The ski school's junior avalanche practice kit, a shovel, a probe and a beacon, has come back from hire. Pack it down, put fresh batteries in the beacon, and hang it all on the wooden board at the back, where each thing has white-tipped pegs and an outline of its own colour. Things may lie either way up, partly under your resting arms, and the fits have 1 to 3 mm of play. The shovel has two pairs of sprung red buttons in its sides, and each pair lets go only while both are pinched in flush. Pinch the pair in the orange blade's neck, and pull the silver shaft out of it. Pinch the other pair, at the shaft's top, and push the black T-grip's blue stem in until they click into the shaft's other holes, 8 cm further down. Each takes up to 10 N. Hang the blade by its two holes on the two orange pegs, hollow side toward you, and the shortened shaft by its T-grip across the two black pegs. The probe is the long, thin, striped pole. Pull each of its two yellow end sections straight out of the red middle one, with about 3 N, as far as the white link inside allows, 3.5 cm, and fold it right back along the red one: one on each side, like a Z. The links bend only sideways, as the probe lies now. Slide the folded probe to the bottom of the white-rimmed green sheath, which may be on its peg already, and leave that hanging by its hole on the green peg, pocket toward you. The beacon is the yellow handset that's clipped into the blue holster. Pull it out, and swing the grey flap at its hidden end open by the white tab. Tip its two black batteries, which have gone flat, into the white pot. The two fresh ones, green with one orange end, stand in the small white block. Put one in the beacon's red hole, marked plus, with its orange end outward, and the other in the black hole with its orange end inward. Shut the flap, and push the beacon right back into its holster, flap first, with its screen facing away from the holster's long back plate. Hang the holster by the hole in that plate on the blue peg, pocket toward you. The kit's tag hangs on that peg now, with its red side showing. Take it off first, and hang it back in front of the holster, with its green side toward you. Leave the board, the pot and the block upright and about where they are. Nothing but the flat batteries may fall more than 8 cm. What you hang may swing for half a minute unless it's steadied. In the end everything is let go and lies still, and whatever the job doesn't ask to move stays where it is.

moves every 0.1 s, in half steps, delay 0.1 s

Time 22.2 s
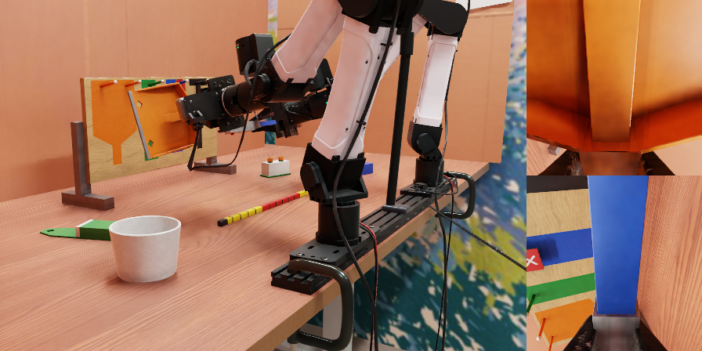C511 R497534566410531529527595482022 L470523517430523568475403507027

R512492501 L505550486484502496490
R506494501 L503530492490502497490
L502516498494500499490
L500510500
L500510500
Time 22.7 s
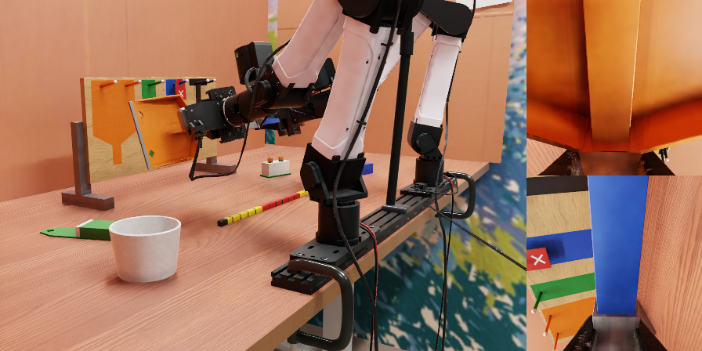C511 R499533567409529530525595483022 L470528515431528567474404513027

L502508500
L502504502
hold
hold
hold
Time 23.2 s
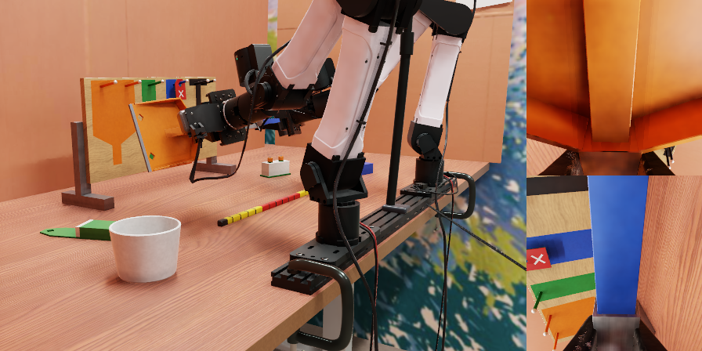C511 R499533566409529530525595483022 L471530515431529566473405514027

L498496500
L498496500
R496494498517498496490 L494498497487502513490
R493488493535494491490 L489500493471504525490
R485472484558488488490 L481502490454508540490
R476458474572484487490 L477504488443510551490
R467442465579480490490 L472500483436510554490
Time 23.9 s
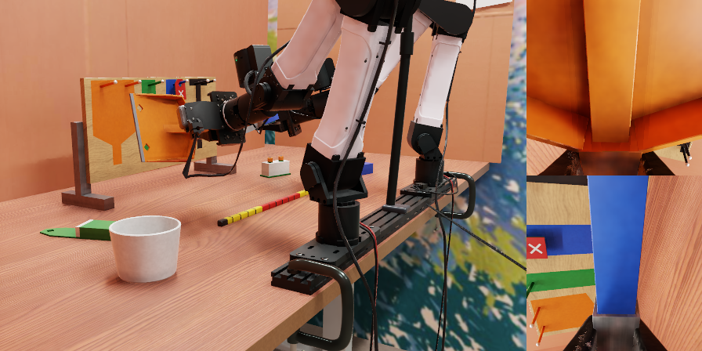C511 R498532564409529529532595505022 L470531515430531565488406532027

R462428462581480492490 L466494481436508554490
R458424462579480494490 L464486482438508554490
R456426459579480494490 L463484486438508554490
R454430459577480496490 L461480492438508556490
R450434457573482495490 L458476500438508556490
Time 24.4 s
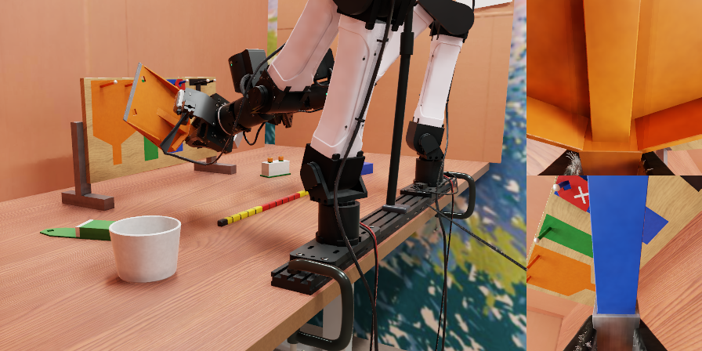C511 R492521556405520525530579553022 L466534511426534558518427565027

R450448461559484494490 L457476510440508556490
R453456463547488497490 L456478520442508557490
R464468476526494499490 L453492529442506557490
R474478483510498501490 L452504537440506554490
R481484492 L450522553441508552490
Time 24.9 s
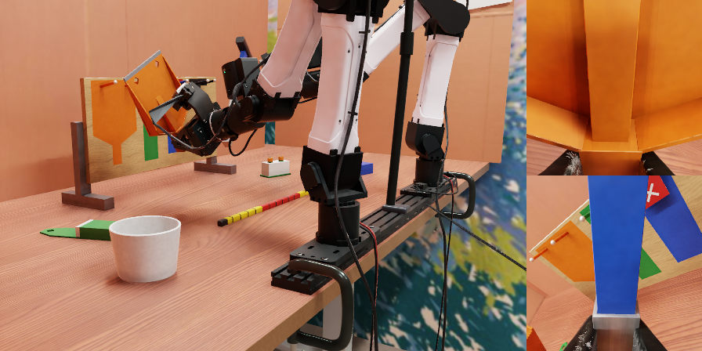C511 R487515550403516520526562574022 L458537515420529552542465584027

R483486492 L451534569443510551490
R483488492 L446540577452510541490
R483488492 L444540577463508532490
R482488494 L436512558482506520490
R488488497 L431488543497504512490
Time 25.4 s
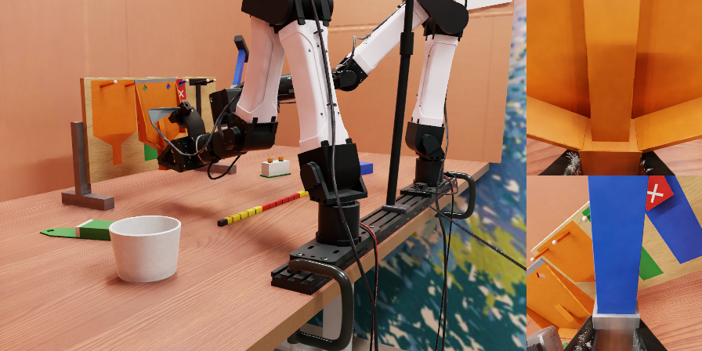C511 R486515550403516521526562574022 L449549528418526551553501585027

R492492499 L439472526505502507490
R496496500 L444472513508498503490
L467484509
L481488512
L487488513
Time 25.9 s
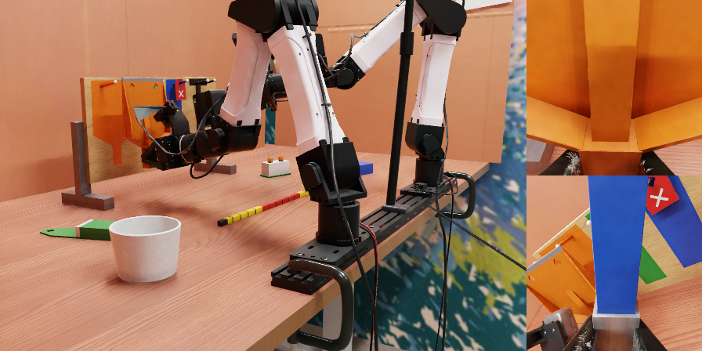C511 R485513550403515521526562574022 L441547530416523549551502586027

L487488511
L487486511
L487486511
L491488509
L496496504
hold
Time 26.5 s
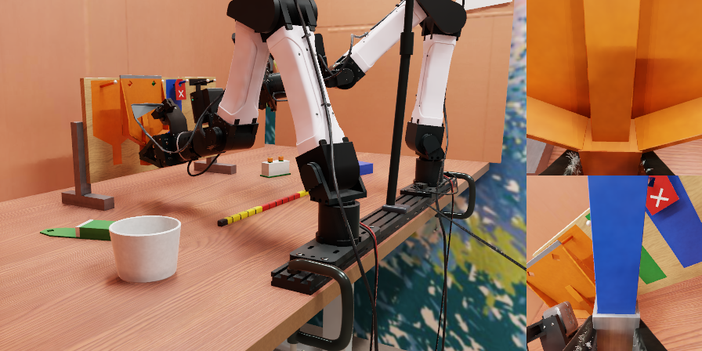C511 R485513550403515521526562574022 L440545531416522550552501586027

hold
hold
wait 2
L494496501
L490496503500502500490
L484492502
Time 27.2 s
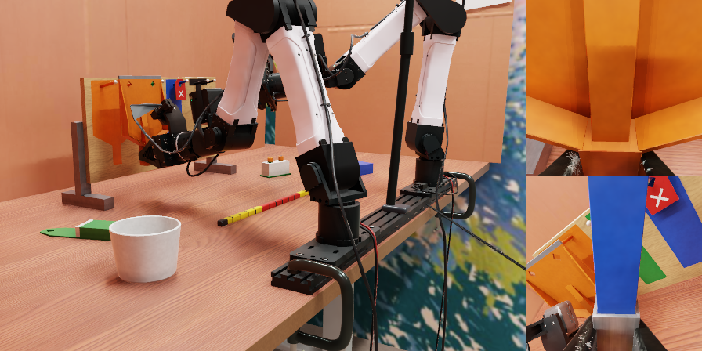C511 R485513550403515521526562574022 L439545531417522551552500586027

L480492502
L480494500
L482494500500500502490
L490498501
hold
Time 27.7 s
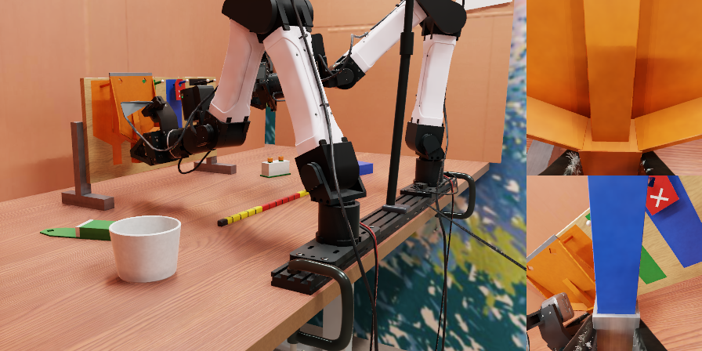C511 R485513550403515521526562574022 L435544531416521550551499586027

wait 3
L498498502
L495498506
L491500507
L487502509
L489502505
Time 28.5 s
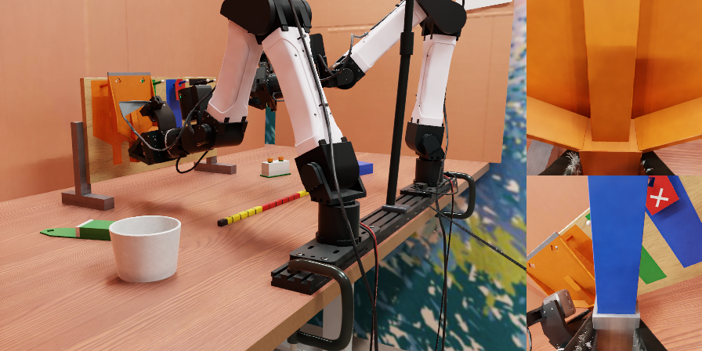C511 R485513550403515521526562574022 L433544532416521551552499586027

L489504505
L489502507
L489504507
L487504507
L485504507
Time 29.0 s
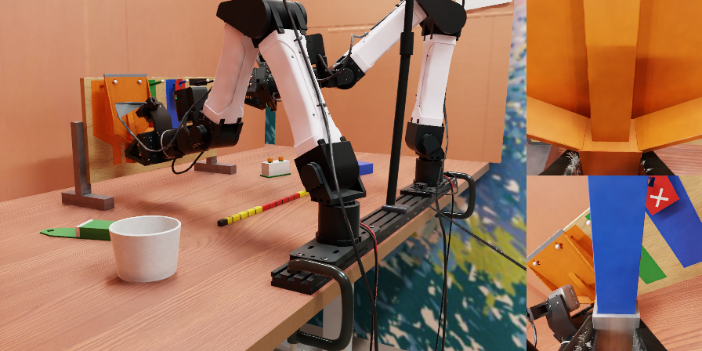C511 R485513550403515521526562574022 L431545534416521551552500586027

L487504505
L487502505
L487502507
L489502507
L487504507
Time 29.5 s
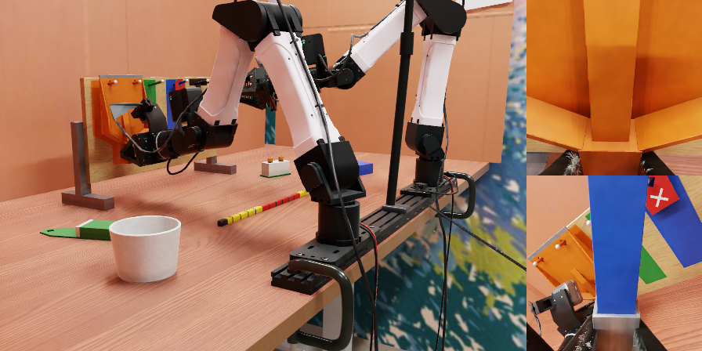C511 R485513550403515521526562574022 L428545535416521551552499586027

L487506507
L487504505
L487504505498498502490
L487504507
L487504505
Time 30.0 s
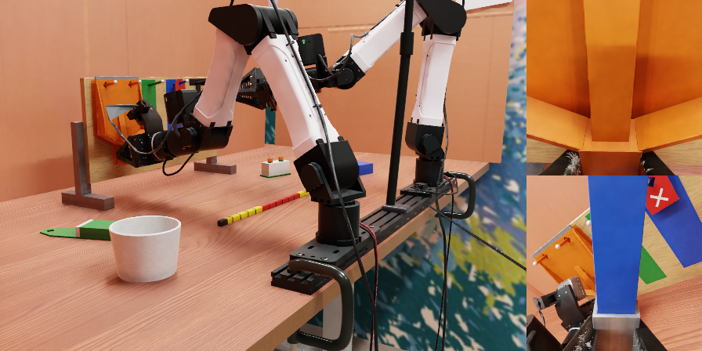C511 R485513550403515521526562574022 L426546537416521551552500586027

L492506501
L494508499
L496506500
L496504498
L498502498
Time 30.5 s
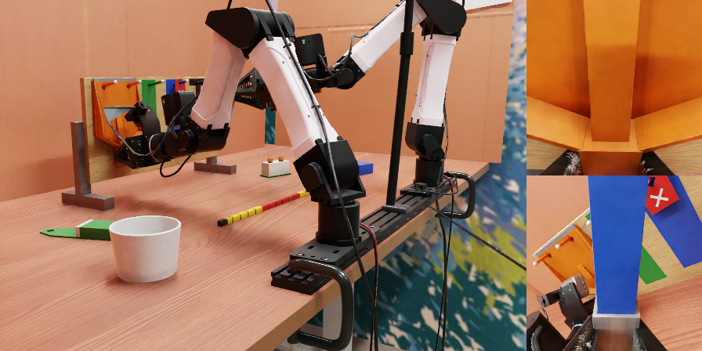C511 R485513550403515521526562574022 L424547537416521550551500586027

hold
R500506498518492498490 L500502498500498502520
R500514498539486496490 L500502498500498502520
R502528504561480494490 L500502498500498500517
R509552509577478490490 L502504498
R516578518584480484490 L515502491
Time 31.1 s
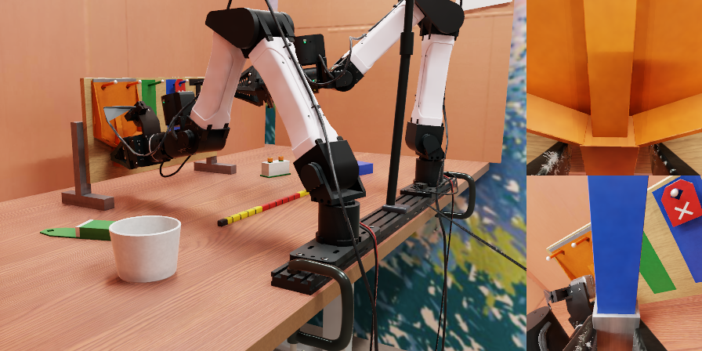C511 R483511549401507515516546587022 L424547537416521550551500586045

R518590518586482482490 L528498485
R519586516586480486490 L557494473498502498500
R521582516586480486490 L580488462498504498500
R521582516584480486490 L605454472498522498500
R523580514584480488490 L622430488496538496500
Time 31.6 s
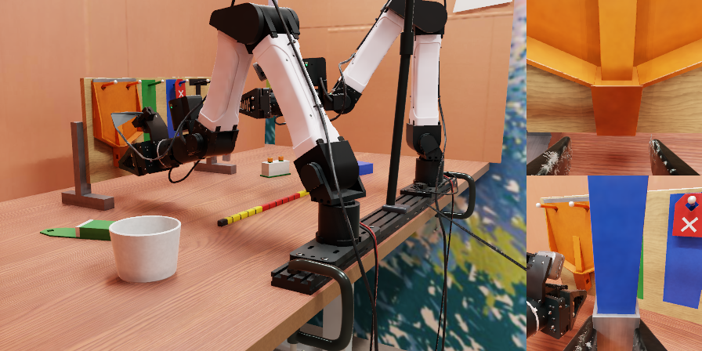C511 R484522553400504507507498600022 L433549532418525551553501585045

R523578514584480488490 L627414496491556489500
R525580515584480488490 L632410503485568484500
R525576515581480490490 L630408503485572484460
R527574515581480490490 L628408503487572485460
R526574517571482489490 L619410500489570485479
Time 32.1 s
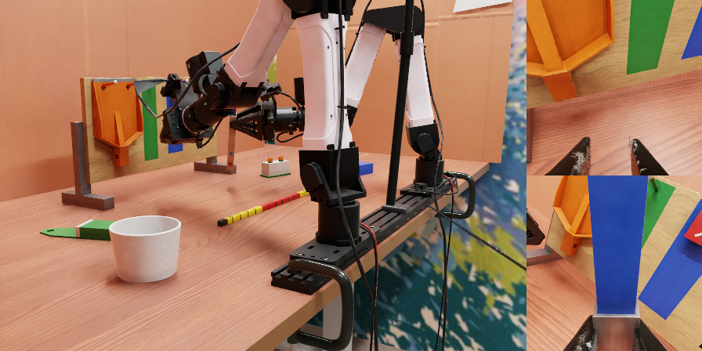C511 R485532557400505498496451587022 L457536529446546571580501560001

R526570519563486490490 L610396505493568487500
R524556518541492490490 L606382506497566492500
R525544515521498490490 L606382504499566492500
R523532508509500493490 L606386500499566492500
R521528506503502492490 L608390501497566490500
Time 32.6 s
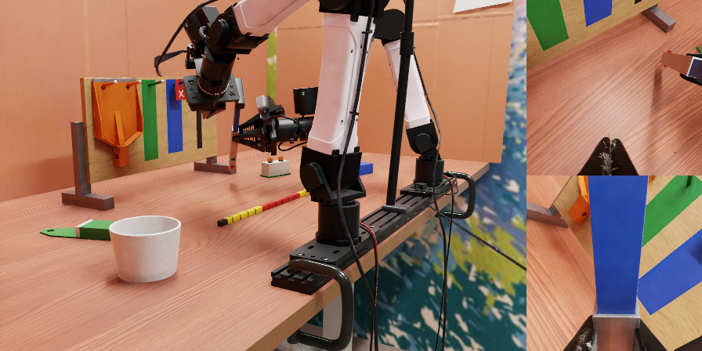C511 R486538560400508494491432572022 L477521528485563576596491526000

R521528506501502492490 L605394498497564490500
R523528506501502494490 L598400502497560488500
R521526506501502494490 L577444516495546485500
R521528506501502492490 L558478528495534487500
R516522506501502494490 L537506532497520490500
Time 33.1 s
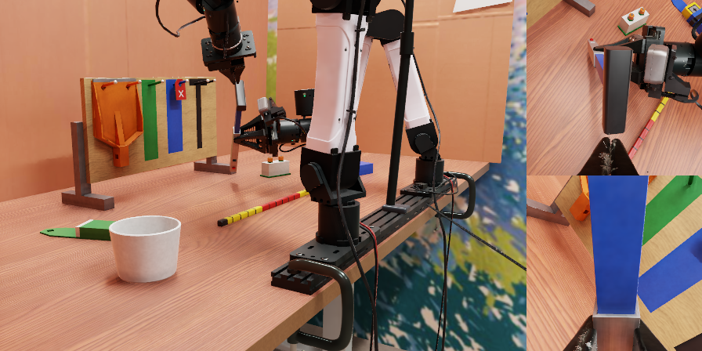C511 R487540560401509495490431572022 L491507527515569570598481497000

R510512503 L523516528499510494500
R506506501 L518508518500506496500
L515500510
L514498503
L512496503
